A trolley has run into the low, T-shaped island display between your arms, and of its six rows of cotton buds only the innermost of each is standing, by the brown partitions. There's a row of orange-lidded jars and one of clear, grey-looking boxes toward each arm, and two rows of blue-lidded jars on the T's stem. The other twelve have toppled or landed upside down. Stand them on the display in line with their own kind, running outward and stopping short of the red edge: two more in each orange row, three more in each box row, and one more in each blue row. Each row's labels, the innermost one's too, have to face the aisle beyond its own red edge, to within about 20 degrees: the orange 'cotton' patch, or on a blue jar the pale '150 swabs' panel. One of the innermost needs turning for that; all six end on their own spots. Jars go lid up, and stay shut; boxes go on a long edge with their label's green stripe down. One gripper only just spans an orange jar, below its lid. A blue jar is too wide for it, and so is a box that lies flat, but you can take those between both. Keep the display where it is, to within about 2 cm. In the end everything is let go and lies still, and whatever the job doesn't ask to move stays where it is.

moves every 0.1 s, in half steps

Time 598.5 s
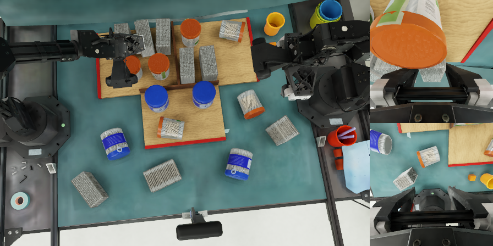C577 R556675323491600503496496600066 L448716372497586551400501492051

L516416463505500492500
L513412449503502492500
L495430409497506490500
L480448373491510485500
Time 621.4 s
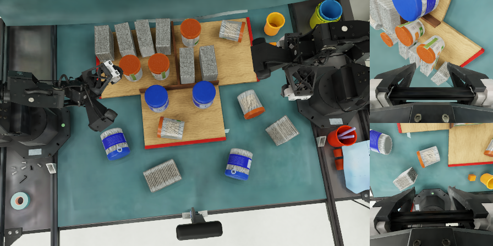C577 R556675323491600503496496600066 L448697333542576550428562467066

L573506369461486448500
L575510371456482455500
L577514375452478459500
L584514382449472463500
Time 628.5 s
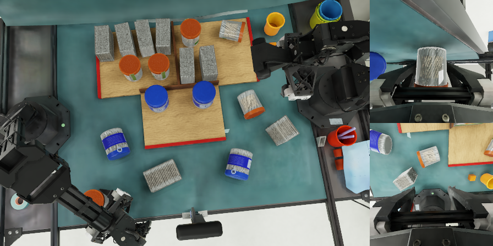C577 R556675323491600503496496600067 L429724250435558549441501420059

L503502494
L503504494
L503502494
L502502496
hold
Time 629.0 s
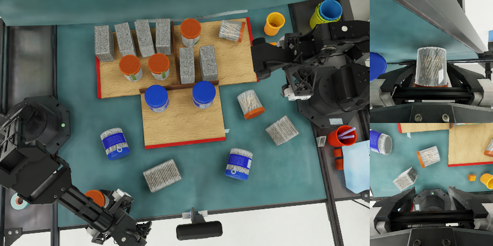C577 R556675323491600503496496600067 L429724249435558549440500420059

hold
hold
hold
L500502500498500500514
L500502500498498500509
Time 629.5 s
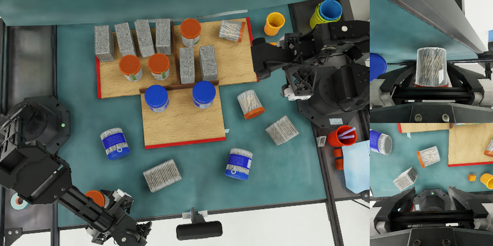C577 R556675323491600503496496600067 L429724249435559548440500420062

L500502500500500500507
L498494502
L498494504
L500496502
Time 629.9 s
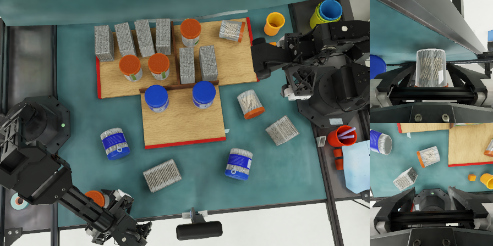C577 R556675323491600503496496600067 L429724249435559548440499420066

L517486492
L532478477
L547464468
L551456467
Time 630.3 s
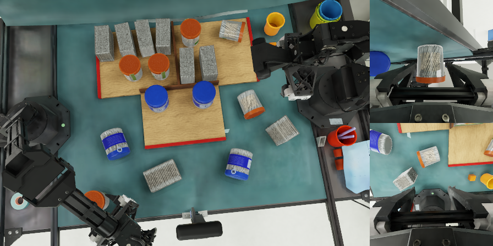C577 R556675323491600503496496600067 L434720244435558549439499420066

L538426478496522500500
L523402488492544499500
L502392498490568501500
L486380499488582499500
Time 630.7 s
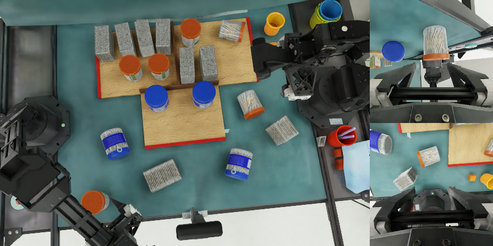C577 R556675323491600503496496600067 L439707243449558563420494441066

L478392502486590497500
L477402508486590497500
L475422512488588497500
L475436514488588497500
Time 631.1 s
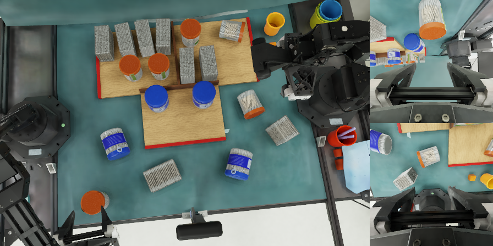C577 R556675323491600503496496600067 L435692242488564576401489493066

L475450514486588499500
L473460513486590499500
L472474515486590499500
L471484513486590499500
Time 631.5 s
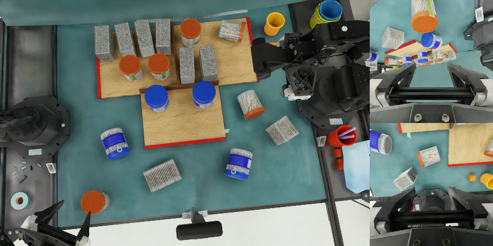C577 R556675323491600503496496600067 L430687243527570567413488547066

L473500513486590499500
L473512511486590501500
L473530509486590501500
L471542507486590501500
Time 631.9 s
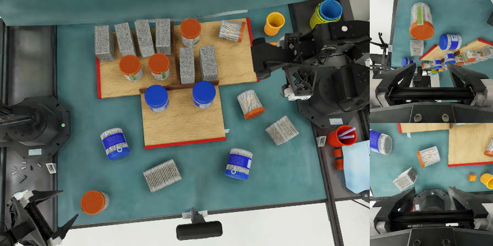C577 R556675323491600503496496600067 L423689244555575537451493587066

L475562508488590501500
L477578506488590501500
L490592503490576501500
L498594500492564501500
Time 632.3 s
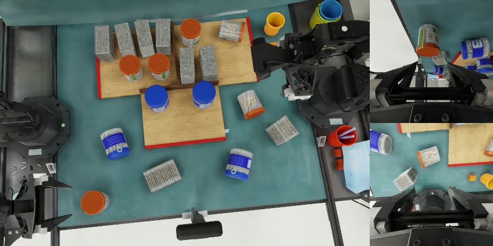C577 R556675323491600503496496600067 L419702244564577500499501600066

L508580499498538500500
L516564502500516500500
L514540501
L508524505
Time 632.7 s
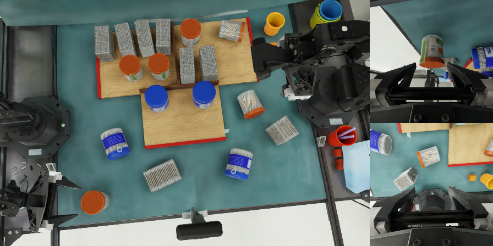C577 R556675323491600503496496600067 L420710243563577491511503599066

L504514504
L502512504
L501512506
L501512506
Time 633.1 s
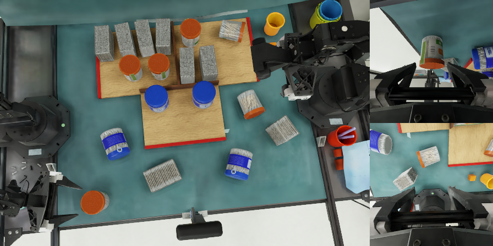C577 R556675323491600503496496600067 L420711243563577491511502599066

L502510504
L502506502
L500504502
hold
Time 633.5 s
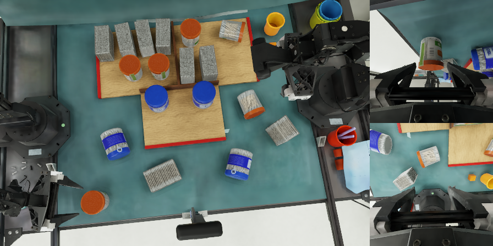C577 R556675323491600503496496600067 L420712244563577492511501599066

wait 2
L512526499502504500500
L524552496504508500500
L541562496502508500500
L547562495502508500500
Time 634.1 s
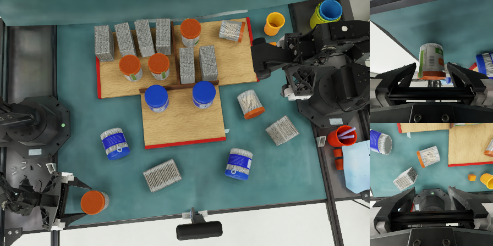C577 R556675323491600503496496600067 L425720243563577491514500599066

L545540490500506500500
L540522486
L523508490
L509498495
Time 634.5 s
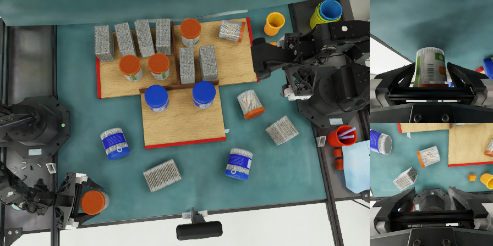C577 R556675323491600503496496600067 L431725243562578490516499599066

L500496496
L500496496
L500496496498502500472
L500496496498502500472
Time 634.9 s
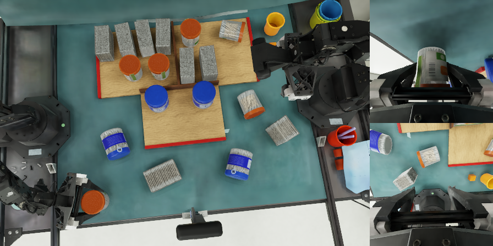C577 R556675323491600503496496600067 L431725242562578489517500599059

L500496498498500500480
L500496500498500498480
L500496500498500498480
L500496498
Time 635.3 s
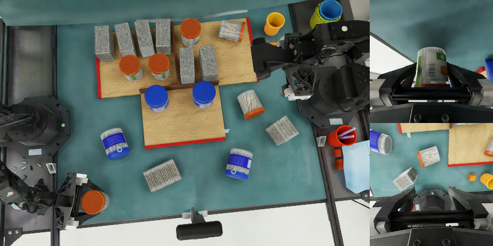C577 R556675323491600503496496600067 L431725242562577489517500599059

L498496498
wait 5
L501472494
L501446492496500500490
L503412510494488499490
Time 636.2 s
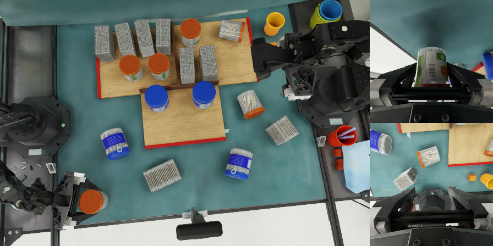C577 R556675323491600503496496600067 L431719243563577489516500599059

L503388526494478499490
L506390565496466502490
L507396591496460504490
L509416615498454504490
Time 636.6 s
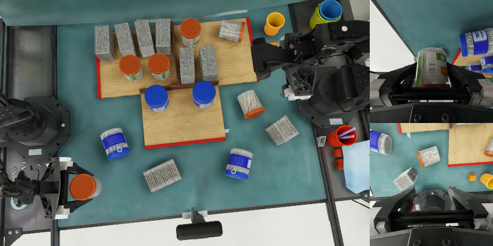C577 R556675323491600503496496600067 L432701256564577500497502600059

L507430629500452504490
L507442633502454502490
L509448638502454502490
L509458632502456502490
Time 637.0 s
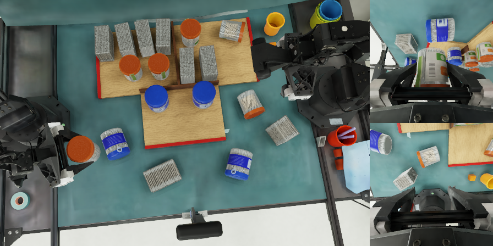C577 R556675323491600503496496600067 L434690280561578517469503595059

L510462628500458502490
L510468620500460502490
L513470614500460502490
L512474620500458500490
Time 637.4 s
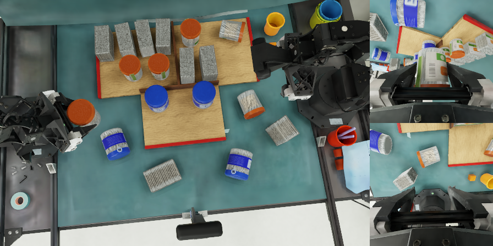C577 R556675323491600503496496600067 L435685303553579531447502585059

L516474626500456498490
L519486636500452500490
L520496643500452502490
L520518641500450502490
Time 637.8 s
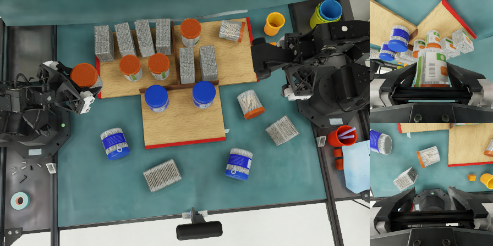C577 R556675323491600503496496600067 L436684328541579546424502565059

L520534641498448502490
L516570604498460502490
L511598573500468502490
L509604533500484504490
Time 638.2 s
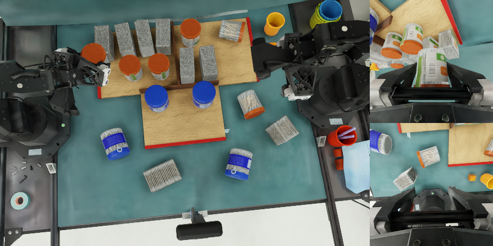C577 R556675323491600503496496600067 L437696345528579554410503544059

L505598515499496506490
L505582507
L504576504
L502566504
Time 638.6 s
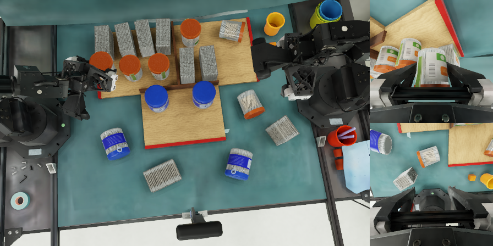C577 R556675323491600503496496600067 L438710346527580554409502542059

L500562504
L502554504
L500548502
L498540504
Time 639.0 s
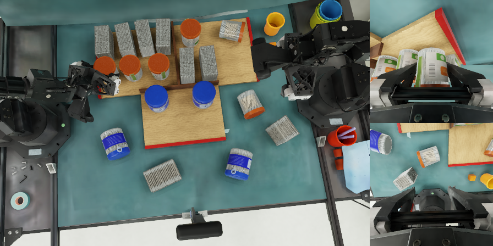C577 R556675323491600503496496600067 L438718346528579554410502543059

L498534502
L498528504
L496526502
L500516504
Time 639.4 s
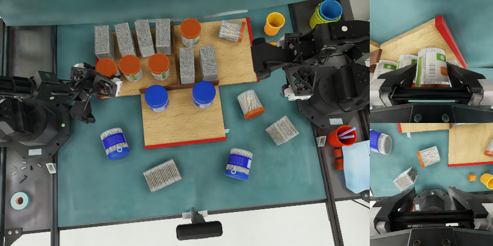C577 R556675323491600503496496600067 L438721346528579554410502543059

L502510504
L502506504
L500506502
L502506504
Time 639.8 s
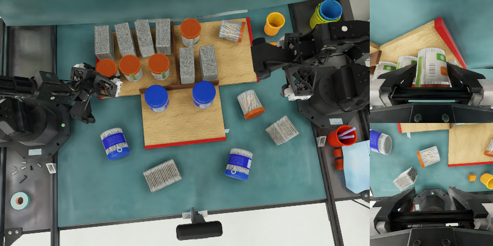C577 R556675323491600503496496600067 L438722346528579554410502544059

L502506504
L502506504
L504502502
L504502502
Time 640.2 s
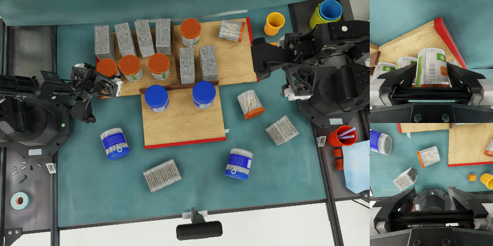C577 R556675323491600503496496600067 L438722346527580554410501543059

hold
hold
hold
hold
hold
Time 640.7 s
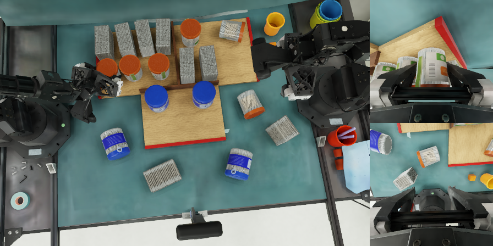C577 R556675323491600503496496600067 L439722347527580554410501543059

L498500500500500498514
L500500500500500498509
L498502498500500500507
L496502500
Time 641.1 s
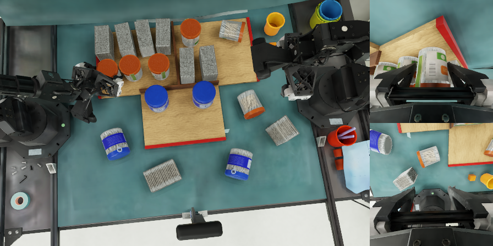C577 R556675323491600503496496600067 L439722347528580554410502544066

hold
hold
hold
L490484483
